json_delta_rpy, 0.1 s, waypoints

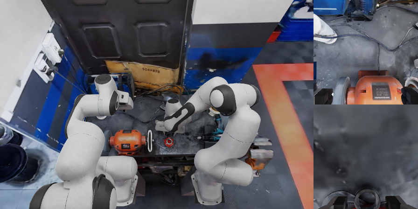R 282 -43 25, -42 7 -91, -14 -99 -1, 42. L 322 267 319, -1 2 -100, 0 -100 -2, 78. Camera -143 24 1181, 50 1 -87, -1 -100 -2

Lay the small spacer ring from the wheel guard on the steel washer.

{"right": {"position": {"x": -3.9, "y": -1.5, "z": -6.4}, "rotation": {"roll": -0.4, "pitch": -0.4, "yaw": 0.2}, "grip": 0.56}}
